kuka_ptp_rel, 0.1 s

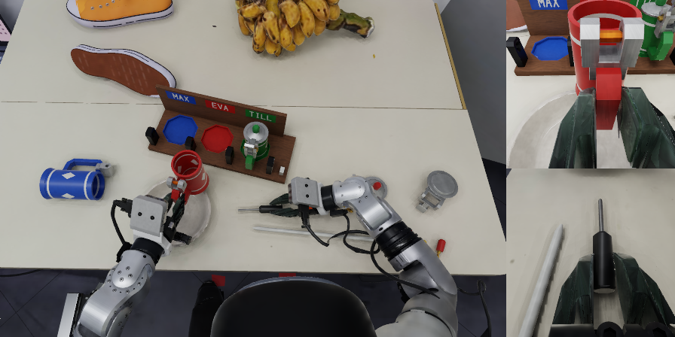R joints -37 -40 35 11 23 7 62, 269 -26 17, 1 87 -49, 100 -2 0, 15. L joints 12 49 13 -49 -59 40 11, 275 161 105, 88 -31 -35, -33 -94 1, 14. Camera 79 30 678, 39 -2 -92, -5 -100 0

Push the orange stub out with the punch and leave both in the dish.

R: PTP_REL {A1 -0.33, A2 -1.52, A3 -1.02, A4 -3.97, A5 1.43, A6 3.84, A7 -0.22}
R: GRIP(0.0)
L: GRIP(0.0)
